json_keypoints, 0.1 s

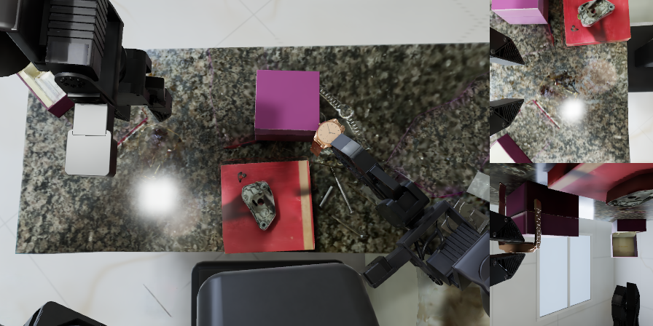R 329 -115 105, 73 68 0, -1 0 100, 15. L 356 186 216, 0 0 -100, 3 100 0, 43. Camera 152 8 886, 19 4 -98, 0 -100 -4
{"right": {"points": [240.8, -196.8, 104.3, 328.7, -114.9, 87.5, 328.5, -115.0, 122.2]}, "left": {"points": [356.0, 186.0, 336.1, 357.0, 217.3, 216.0, 355.0, 154.2, 216.2]}}

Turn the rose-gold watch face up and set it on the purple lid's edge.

{"right": {"points": [242.2, -194.3, 102.9, 330.0, -112.4, 93.1, 329.9, -112.4, 113.1]}, "left": {"points": [356.2, 186.1, 336.1, 357.3, 217.7, 216.1, 355.1, 154.1, 216.2]}}
